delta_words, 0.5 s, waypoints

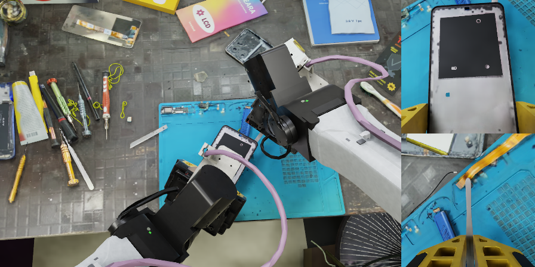R 131 631 249, 5 92 39, 82 19 -55, 6. L 20 648 136, 33 77 55, 85 1 -52, 73. Camera 699, 0 94 33, 100 0 0

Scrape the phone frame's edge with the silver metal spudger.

R right 19 up 5 near 13 tipnear 3 ccw 1 tipright 5 close 6 L left 1 down 1 near 1 tipaway 0 close 41
